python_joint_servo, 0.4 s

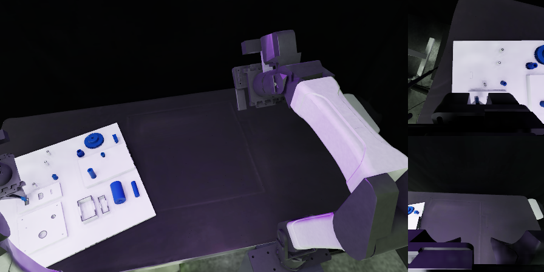R joints 0 72 70 -40 0 0, 336 -249 222, 74 1 -67, 0 -100 -1, 73. L joints 27 99 65 -33 6 13, 319 403 50, 39 9 -91, 22 -98 0, 6. Camera -131 8 719, 61 -16 -78, -25 -97 0
right.servo_j([0.005, 1.255, 1.223, -0.706, -0.006, 0.006])
right.gripper.move(0.073)
left.servo_j([0.469, 1.725, 1.134, -0.577, 0.097, 0.225])
left.gripper.move(0.006)

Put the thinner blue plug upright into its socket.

left.servo_j([0.480, 1.713, 1.104, -0.566, 0.102, 0.232])
left.gripper.move(0.000)
